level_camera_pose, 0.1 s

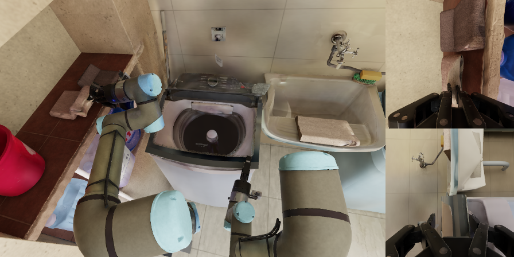R 148 949 414, 34 4 94, -3 100 -3, 71. L -480 573 553, -92 33 20, 33 94 -7, 9. Camera 1047, -11 83 55, 99 13 0
R537737354534504594497600497071 L380643388408533520533594493009

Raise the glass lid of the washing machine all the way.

R537737354534504594497600497070 L381644388408533520533594493000
